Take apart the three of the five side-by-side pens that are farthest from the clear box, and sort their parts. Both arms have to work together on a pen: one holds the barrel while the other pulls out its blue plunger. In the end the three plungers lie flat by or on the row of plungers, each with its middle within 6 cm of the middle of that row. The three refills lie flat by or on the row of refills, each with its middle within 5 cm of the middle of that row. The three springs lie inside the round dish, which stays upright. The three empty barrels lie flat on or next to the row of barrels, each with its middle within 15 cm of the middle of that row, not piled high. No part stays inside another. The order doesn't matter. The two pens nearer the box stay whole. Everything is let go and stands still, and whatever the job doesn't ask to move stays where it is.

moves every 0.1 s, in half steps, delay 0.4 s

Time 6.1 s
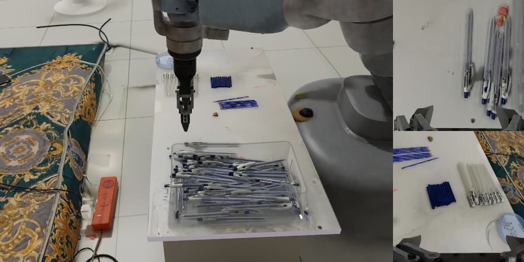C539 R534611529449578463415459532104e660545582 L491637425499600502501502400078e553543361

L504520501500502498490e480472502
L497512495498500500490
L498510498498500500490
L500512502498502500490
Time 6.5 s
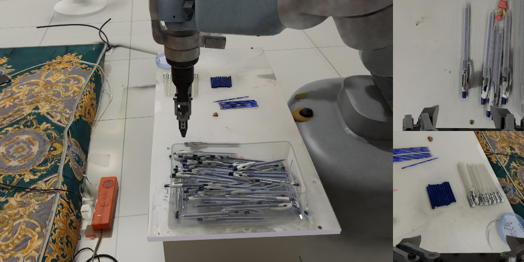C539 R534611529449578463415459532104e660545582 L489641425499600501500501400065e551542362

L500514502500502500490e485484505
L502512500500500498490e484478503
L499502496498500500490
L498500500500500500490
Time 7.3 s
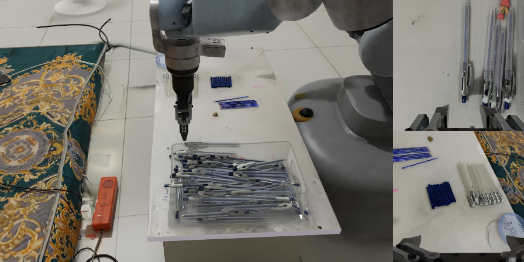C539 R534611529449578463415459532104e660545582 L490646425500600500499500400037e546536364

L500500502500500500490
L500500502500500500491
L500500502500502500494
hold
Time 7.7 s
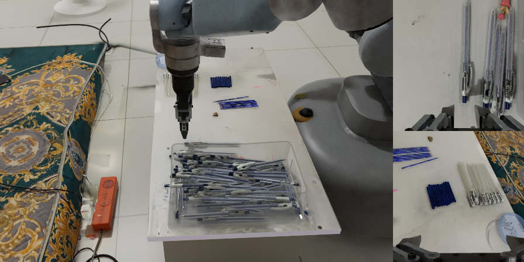C539 R534611529449578463415459532104e660545582 L490646425500600500499500400024e546536364

hold
hold
L500504500
L500510500
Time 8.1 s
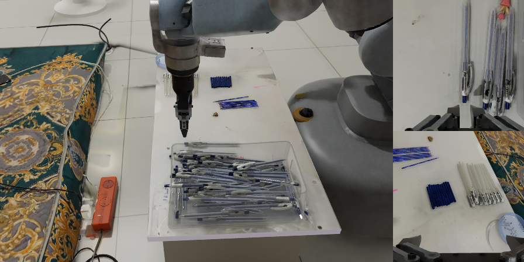C539 R534611529449578463415459532104e660545582 L490646425500600500499500400014e546536364

L500514500
L504516499e487488507
L504510499e485480505
L497506496
L498510498
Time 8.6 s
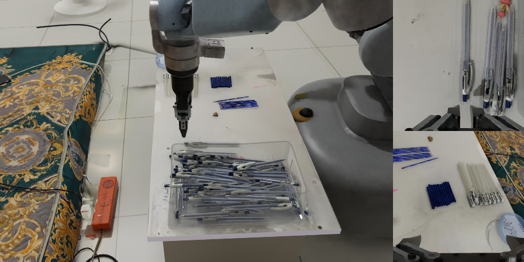C539 R534611529449578463415459532104e660545582 L489647425499600500499500400014e546536364

L500514500
L502514498e489490508
L502514500e487486509
L497510496
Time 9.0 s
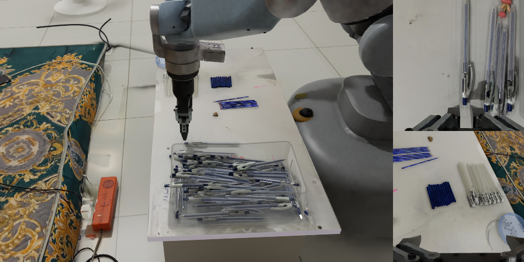C539 R534611529449578463415459532104e660545582 L489649425500600500498500400014e544534365

L498510500
L500512500
L502514500
L502514498e487488509
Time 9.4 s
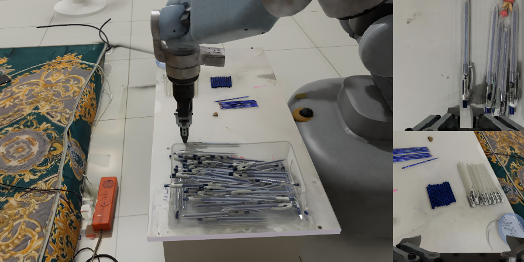C539 R534611529449578463415459532104e660545582 L490652425500600500498500400014e543533366

L502512500e485484509
L500510498
L500500500
hold
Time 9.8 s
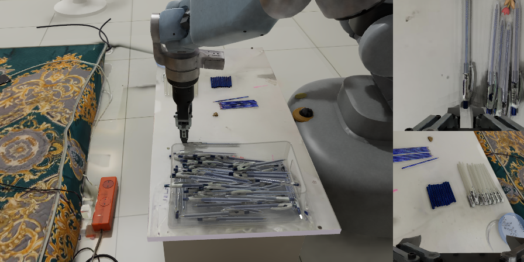C539 R534611529449578463415459532104e660545582 L489654425500600501498501400014e542533366

hold
hold
hold
L502502498
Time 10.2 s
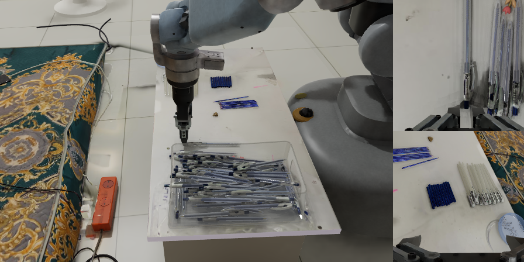C539 R534611529449578463415459532104e660545582 L489654425500600500498500400013e541531367

L502502498
L502502498500500500495
L502502498500500500495
L502502498500500500494
L500500498500500500495
L500500498500500500495
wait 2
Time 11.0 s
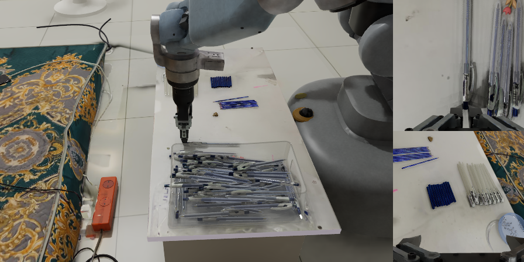C539 R534611529449578463415459532104e660545582 L489654425500600500498500400008e541531367

hold
R489514476498502498495 L500488502500496500505
R476528452493504497495 L501476506502494502500
R470532439491504498490 L497466515504494501500e495474493
R481518465496502499490 L496476511e492476500
R481518465496502499490 L495488515503488504500
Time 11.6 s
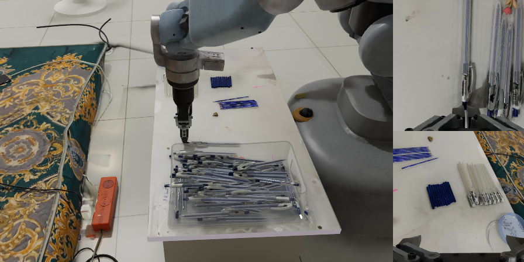C539 R534612528449578463415459532104e659546582 L490654425500600500499500400004e541531367

R473526454496506499490 L502496528507478505500
R470532439493506497490 L506496531509476504500
R480518461496502499490 L506496519504488501500
R479520465496502499490e482542463 L504498518504488501500
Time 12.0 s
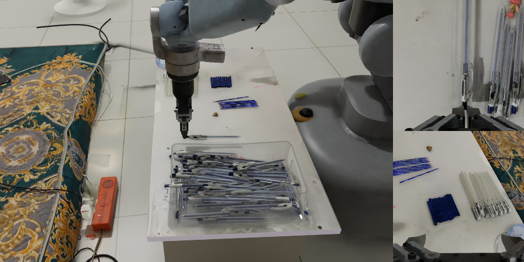C539 R530617519450577461415462536092e653554580 L489650426499600502504502400004e541528366

R473528454495504497490e477554447 L501498524509480504500
R470532439491506496490 L504498530509476504500
R478518463496504499490 L505498517506486501500
R481520465496502499490 L504498520506486501500
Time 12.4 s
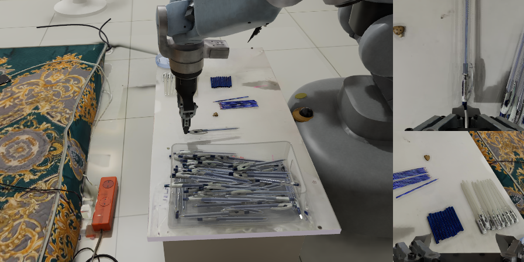C539 R525622510449577460415465540080e647563576 L490649430496600506517506402004e542529365

R473528454493504497490 L500498522507478503500
R470534441493506495490e476548429 L503498528509476504500
R481520465498504498490e491534443 L504498520507486503500
R482520461496504499490 L505498517506486501500
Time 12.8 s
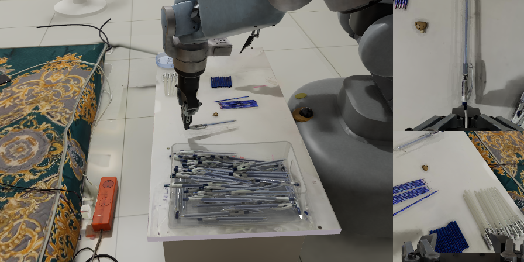C539 R520627501450576459416468543067e643572566 L490649434493599510530511405004e543531364

R475528454493504497490 L501498524509480502500
R472534440491504496490 L503498528509476504500
R479522467496504499490e488522451 L505498517505486503500
R481522465498504498490e488520447 L506498521506486501500
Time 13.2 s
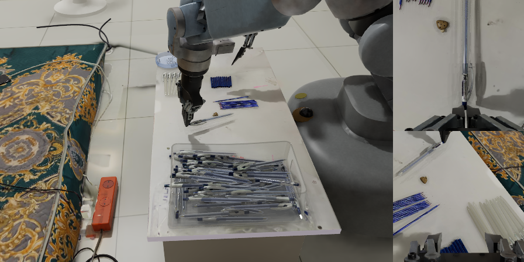C539 R516632492450575458417471547054e638579556 L490649438489599513543516411004e545532363

R477526458495504497490 L500498522509480502500
R477526454495504497490 L503500524509482502500e516524497
R479522465495504497490 L504500520507486503500e514522499
R490512480498502498490 L503500524508480500500
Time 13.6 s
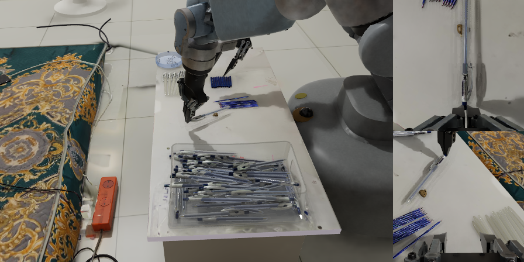C539 R511637483450574456418474550041e634583547 L490649442485598515554521419004e546535363

R497504495500500500490 L502500528512478500500
R500500498500500500493 L502500532512480500500
L504500520508488500500
L504498520506492501500
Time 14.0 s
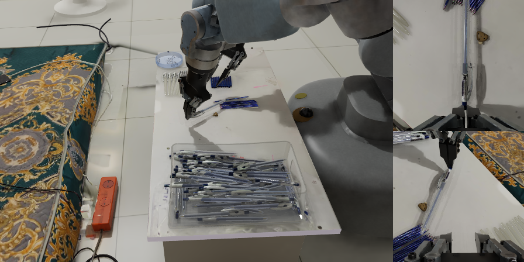C539 R507641476450574455418477553029e631586540 L490649445481597518562526426004e548538363

L503500516506488499500
Re496498511 L504500518508488498500
Re496498511 L502498520508490500500
L502498518506490501500
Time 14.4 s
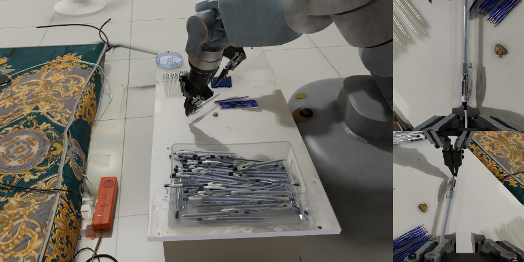C539 R507642475450574455418478553020e631586540 L490650449478595521571531437004e550541363

L502500518506490499500
L503500516506494499500
L500498510
L501498504
